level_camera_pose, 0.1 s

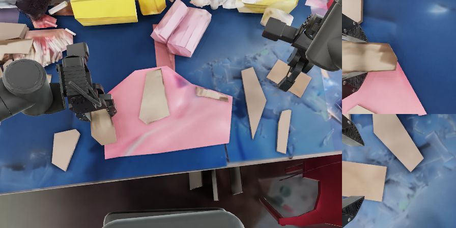R 356 815 377, -1 100 0, 45 0 89, 91. L -192 813 247, 0 100 0, 97 0 23, 57. Camera 854, 1 96 29, 100 -1 0
R589704344499600500545500589091 L452703312500600500597500523057

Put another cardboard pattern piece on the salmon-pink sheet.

R592706345500600500547500588091 L455704314500600500597501524051
